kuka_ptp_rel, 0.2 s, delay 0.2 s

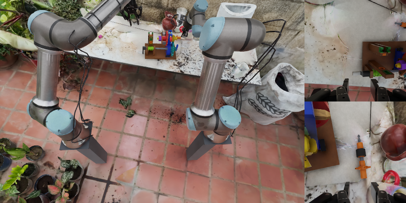R joints 86 -66 99 -145 -82 100, 705 -284 107, 39 11 -91, 90 -23 36, 41. L joints 56 -53 49 -82 -104 -212, 643 62 237, -19 -17 -97, -2 -98 17, 43. Camera -341 3 944, 49 -4 -87, -4 -100 2

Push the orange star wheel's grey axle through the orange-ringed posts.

R: PTP_REL {A1 0.04, A2 -0.10, A3 -0.02, A4 0.29, A5 -0.19, A6 0.24}
R: GRIP(41.8)
L: GRIP(42.7)
